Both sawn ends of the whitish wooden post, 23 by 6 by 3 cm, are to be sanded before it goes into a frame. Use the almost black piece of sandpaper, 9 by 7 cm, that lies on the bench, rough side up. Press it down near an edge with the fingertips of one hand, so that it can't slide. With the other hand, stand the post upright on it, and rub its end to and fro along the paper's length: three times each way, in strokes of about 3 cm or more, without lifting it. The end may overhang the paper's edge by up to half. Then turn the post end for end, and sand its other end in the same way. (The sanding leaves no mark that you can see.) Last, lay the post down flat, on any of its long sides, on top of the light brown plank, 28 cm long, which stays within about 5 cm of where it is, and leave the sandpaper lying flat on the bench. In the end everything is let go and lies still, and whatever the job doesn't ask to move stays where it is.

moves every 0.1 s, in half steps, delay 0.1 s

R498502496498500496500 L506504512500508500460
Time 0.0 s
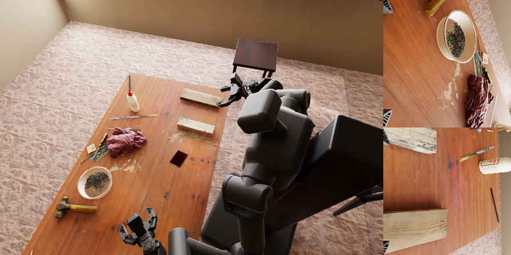C557 R529754473423559523529500596108e632741405 L431753305449559563579503561108e542736260

R494506490498500492500 L510508526500514500460
R484506482498500486500 L523520552498530498460
R478510472496500480500 L533528575498544498460
R467514463498492486500 L541538591498552498460
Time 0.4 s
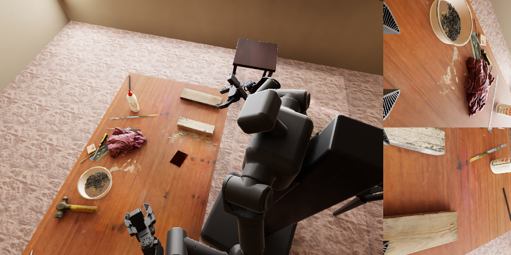C557 R529757471428565522530501595108e630741410 L433755311457558569586504551071e540735259

R476506474500492492500 L527526558500532498460
R494500490496502488500e530438624 L508510518500508498460
R498498500496506488500e534434627 L500502500500500498467
R496498490492508474500e489426668 L519514546498526500481
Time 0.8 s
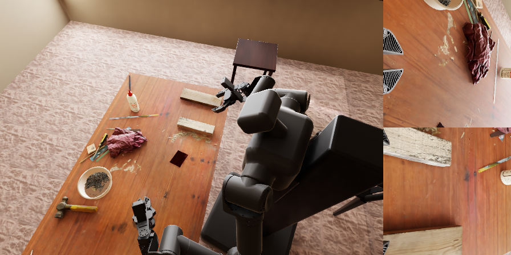C557 R524761465432571518526500597108e627740420 L438759323474559576595503530013e535733257

R483500464487508458500e476380720 L539530589498552500495
R477504444483508444500e446338755 L548540607498562498500
R479510432479510430500e406314766 L544542605498562496500
R497528434475518412500e362314746 L544540605498560498500
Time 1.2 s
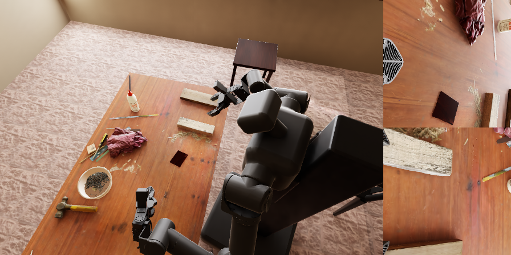C557 R514763458434574514520500598108e624733436 L446765340503561580600503494000e524732257

R527554452474526394500e327336703 L542542605498560498500
R546574473480530380500e304362653 L544542605498560498500
R556582499488530380500e308374615 L538542603498558500500
R552578515496524388500e319386581 L538542603500558500500
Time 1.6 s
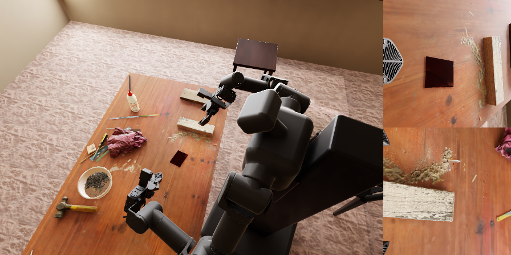C557 R505767440453588499519511598108e606721457 L456775361537562570588501452000e505731270

R538562525505518412500e353410548 L531538588500548500500
R518546526507512440500e386438522 L523534572498538500500e439484593
R498526516506504474500e438464507 L513528546498524500500e455478561
R494514504502500492500 L504524524498512500500
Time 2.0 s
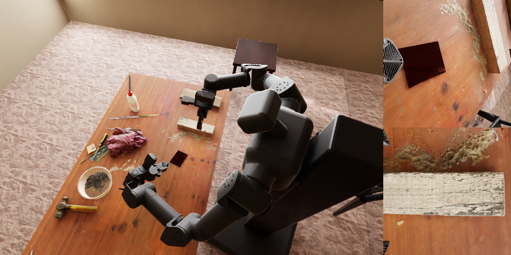C557 R510778440498600500530501595108e583709465 L462783377557562554568501426000e492731289

R496506500 L500514508
L500504504
hold
hold
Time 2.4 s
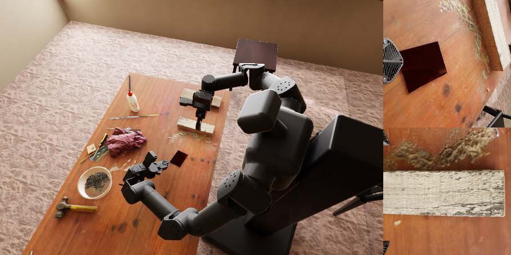C557 R509779440500600500531500595108e580708465 L462785379559562552565501424000e490730294

hold
R498506500500500500483 L506498506
R494512502500500500483 L512498514500502500500
R494530502500502500486 L522502528500504500500
R496546500500502500494e492490504 L531508538500506500500e494498512
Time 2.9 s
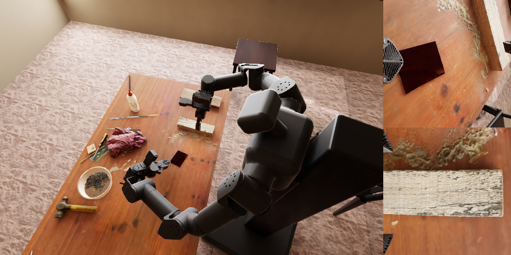C557 R508781441500600500531500595094e580708465 L464785381560562551565500424000e490730294

R500548498e492484506 L520512528e492494508
R502538510 L508518508
R502528506 L502524498
R502520498 L502526496
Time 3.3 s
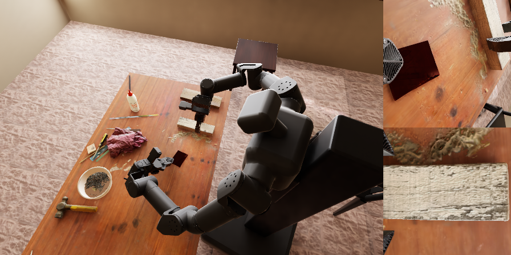C557 R508790441500600500531500595091e578707465 L467788385561562550563501422000e489730297

R500510498 L500516496
R502504498e498492504 L500512498
Re498490504 L500512496
R500500504 L500512496
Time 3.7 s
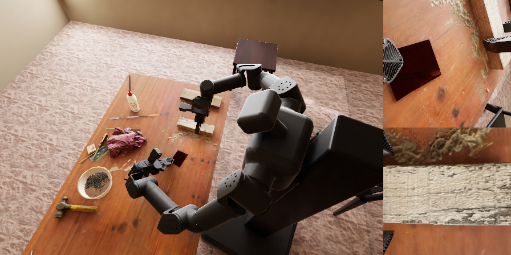C557 R508792440500600500531500595091e578707465 L467789385561561550562502422000e489730298

L500512496
L500512496
L500512494
L502512494
L502512494
L502512494
L502512494
L502512496
L502512496
R500498500500500500460 L502512494
R500498500500500500460 L502512494
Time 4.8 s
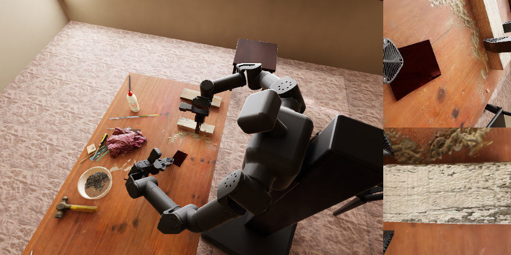C557 R508792441500600500531500595091e578707465 L467789385561561550562502422000e489730298

R500500500500500500460 L502512494
R500500502500500500460 L502512494
R500500500500500500460 L502512496
R500500500500500500460 L502512494
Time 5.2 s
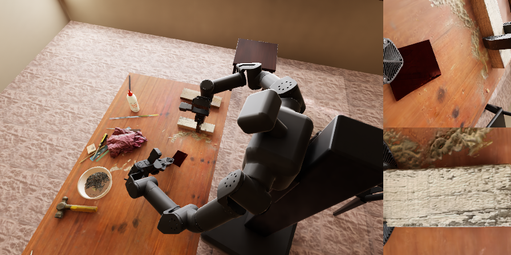C557 R508792440500600500531500595062e578707465 L467789385561561550562502422000e489730298

R500500500500500500460 L502512494
L502512494
L502512494
R498484498500500502490 L502512494
R496470496500500504490 L502512494
R482444474504498522490 L502512494
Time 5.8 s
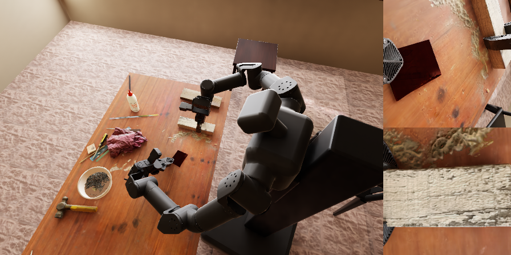C557 R508790440500600500531500595062e579706466 L467789385561561550562502422000e489730298

R471428456509496536490 L502512494
R467430433511494550490e556492515 L502512494
R461438423515494558490e556506505 L502512494
R465446409513492560490 L502512494
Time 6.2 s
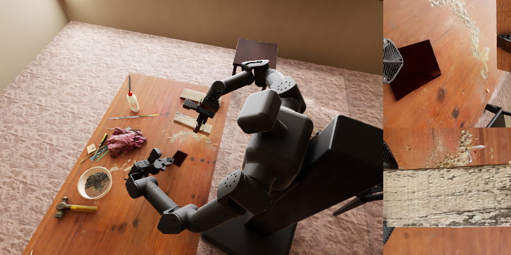C557 R500777433470595509530500595062e588706468 L467789385561561550562502422000e489730298

R466456403511492560490 L502512494
R468466404513492560490 L502512494
R470476400511492560490 L502512494
R472484396509492558490 L502512494
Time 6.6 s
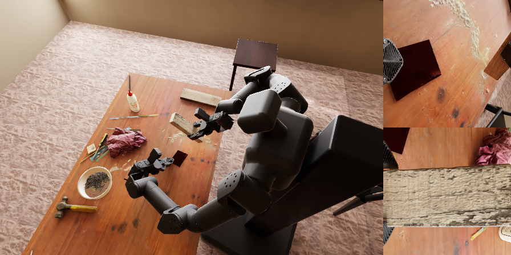C557 R490766417429568519526500597062e595715463 L467789385561561550562502422000e489730298

R472490398511492558490 L502512494
R470498402511494556490e515588414 L502512494
R471506406511494554490e508584404 L502512494
R477516422509496546490 L502512494
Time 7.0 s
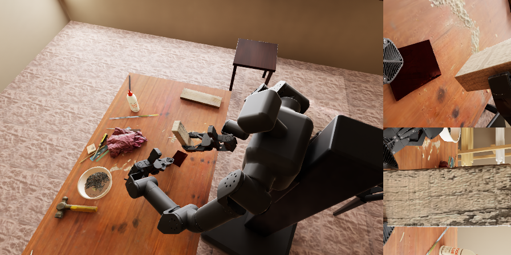C557 R482761401407532520521500598062e598729451 L467789385561561550562502422000e489730298

R479522438509496538490 L502512494
R485524460506498524490 L502512494
R492524476502498512490 L502512494
R494512490 L502512494
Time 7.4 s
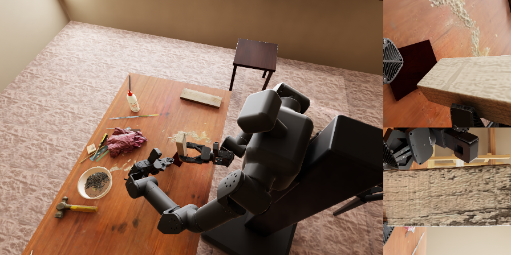C557 R478764389402502519519499598062e596740436 L467789385561561550562502422000e489730298

R498502494 L502512494
R498494496 L502512494
R498494496 L502512494
R498494496 L502512494
R498494496 L502512494
R500496498 L502512494
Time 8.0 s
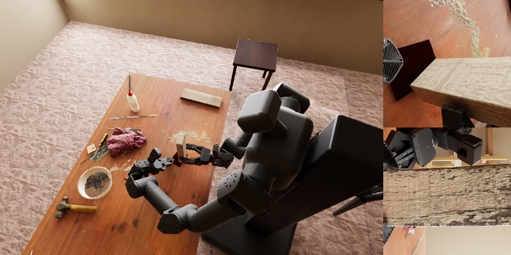C557 R477765388402501519519499598062e595741434 L467789385561561550562502422000e489730298

R500496498 L502512494
L502512494
L502512494
L502512494
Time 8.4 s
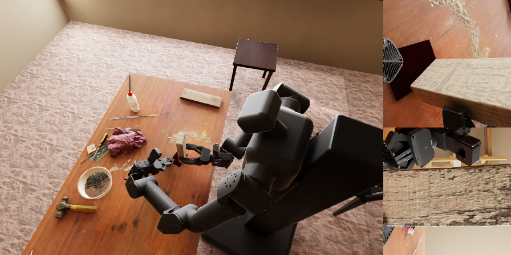C557 R477765388402500518518500598063e595741434 L467789385561561550562502422000e489730298

L502512494
L502512494
R492504500 L502512494
R484510498 L502512494
R484516500 L502512494
R490520502 L502512494
R496520504 L502512494
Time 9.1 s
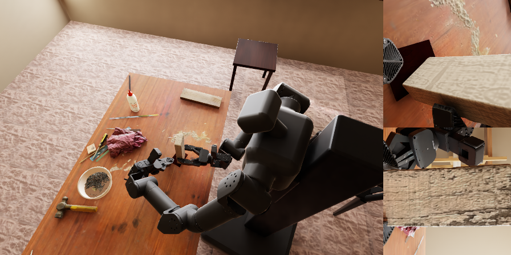C557 R475767387402500518518500598062e593742432 L467789385561561550562502422000e489730298

R498516502 L502512494
R496510496 L502512494
R494508492 L502512494
R494508488 L502512494
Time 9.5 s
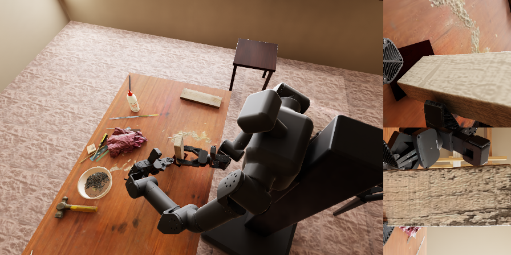C557 R474769387402500518518500598062e592743431 L467789385561561550562502422000e489730298

R494508486 L502512494
R494506486 L502512494
R492506486 L502512494
R500508500 L502512494
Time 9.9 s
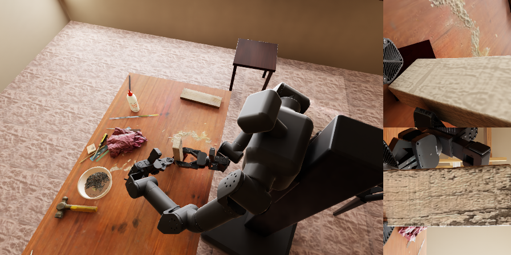C557 R472769384402500518518500598062e591743429 L467789385561561550562502422000e489730298

R508508514 L502512494
R514508526e524498512 L502512494
R518508530e528496514 L502512494
R521508532 L502512494
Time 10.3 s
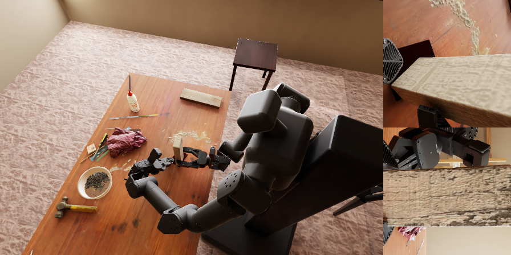C557 R474769386402499518518500598062e593743430 L467789385561561550562502422000e489730298

R519508532 L502512494
R516508530 L502512494
R517508532 L502512494
R512508520 L502512494
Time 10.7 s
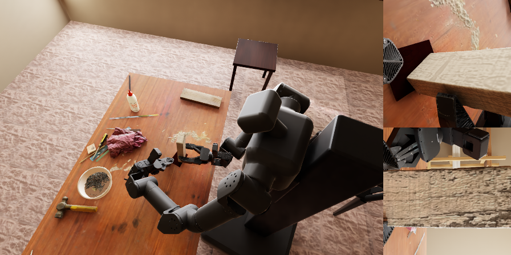C557 R476769390402499518518500598062e596742433 L467789385561561550562502422000e489730298

R506508510 L502512494
R502508504 L502512494
R502508504 L502512494
R502508504 L502512494
R502506504 L502512494
R502506502 L502512494
R502506502 L502512494
R502506502 L502512494
R502506502 L502512494
R502504502 L502512494
R502504502 L502512494
R502504502 L502512494
R502504502 L502512494
R500504502 L502512494
R500504502 L502512494
R502504502 L502512494
R502504500 L502512494
R500504500 L502512494
R496504494 L502512494
R492504486 L502512494
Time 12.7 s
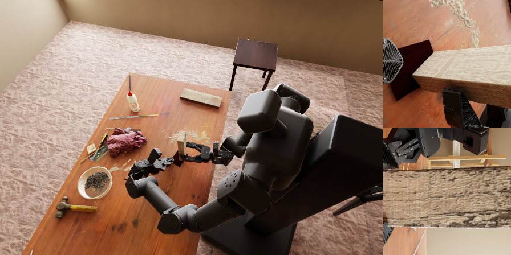C557 R478769393402499518518500598062e598741434 L467789385561561550562502422000e489730298

R490504480 L502512494
R490504476 L502512494
R488504474 L502512494
R488504472 L502512494
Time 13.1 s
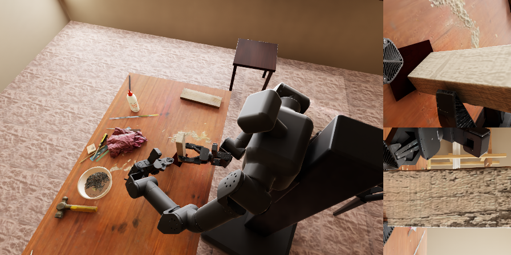C557 R476769391402499519519500598062e596742432 L467789385561561550562502422000e489730298

R490504472 L502512494
R490504472 L502512494
R490504472 L502512494
R490504470 L502512494
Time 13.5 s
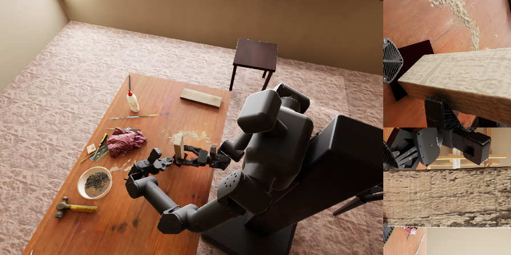C557 R474769387402499520520500598062e594743429 L467789385561561550562502422000e489730298

R490504470 L502512494
R488504470 L502512494
R500504490e508504490 L502512494
R510504508e520500504 L502512494
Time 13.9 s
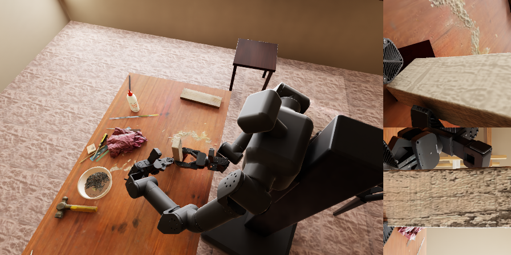C557 R472769384402499519519500598062e592744427 L467789385561561550562502422000e489730298

R518504522 L502512494
R518504528 L502512494
R516504528 L502512494
R516504528 L502512494
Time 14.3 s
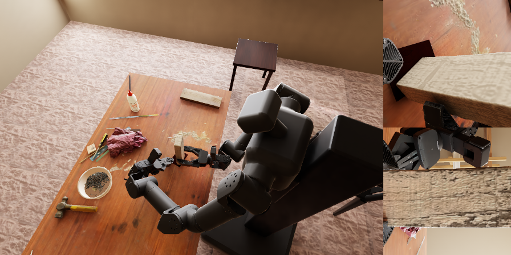C557 R475769387402499518518500598062e596743429 L467789385561561550562502422000e489730298

R516504530 L502512494
R516504530 L502512494
R506504512 L502512494
R496504494 L502512494
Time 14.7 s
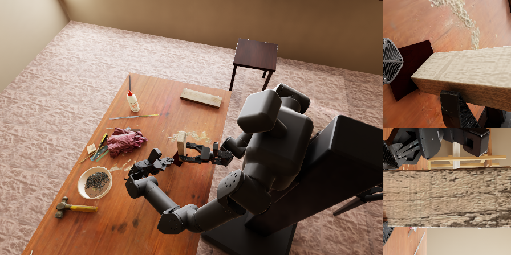C557 R477769392402499518518500598062e598742433 L467789385561561550562502422000e489730298

R490504484 L502512494
R488504478 L502512494
R488504474e496510476 L502512494
R488504474e496510476 L502512494
